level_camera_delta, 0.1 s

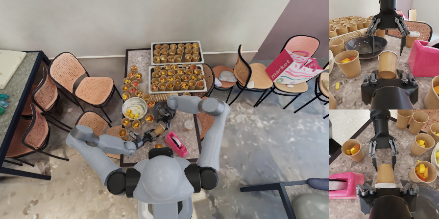R -38 1286 519, -34 91 -26, -62 0 79, 89. L -71 1321 488, 63 50 59, 68 0 -73, 60. Camera 1356, -1 88 47, 100 1 0

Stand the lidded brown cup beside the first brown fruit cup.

R495515495500500500495 L500500500500500500493
